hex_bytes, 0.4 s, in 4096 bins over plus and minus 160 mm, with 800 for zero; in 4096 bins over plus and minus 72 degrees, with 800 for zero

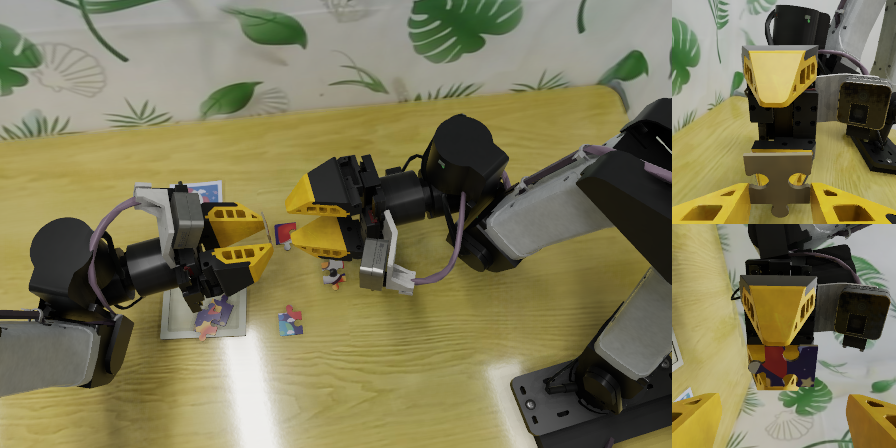R -39 579 254, -97 0 -25, -4 -99 15, 62. L -83 582 238, 96 0 29, 28 -18 -94, 29. Camera 753, 0 92 40, 100 0 0

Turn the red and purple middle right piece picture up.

8017FE8098037FA80457C7F78098068057FF7FFB96
